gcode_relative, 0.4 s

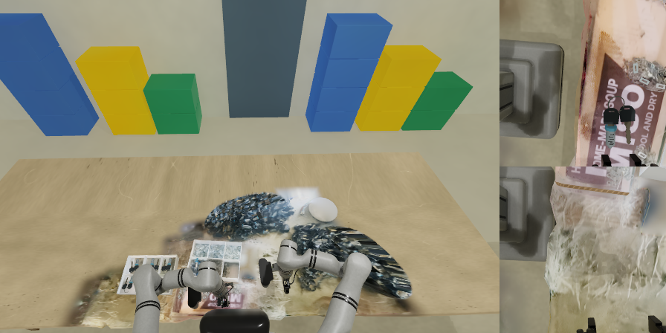R 288 -200 112, 1 -8 -100, 100 9 0, 63. L 237 49 83, 1 -14 -99, 100 9 0, 25. Camera -42 -28 1208, 68 -3 -73, -3 -100 1

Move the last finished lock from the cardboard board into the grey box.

T1 G91 G1 X0.3 Y0.0 Z0.1 A0.0 B0.0 C0.0 S62.7
T2 G91 G1 X-1.3 Y4.6 Z-18.7 A0.0 B0.0 C0.0 S25.1
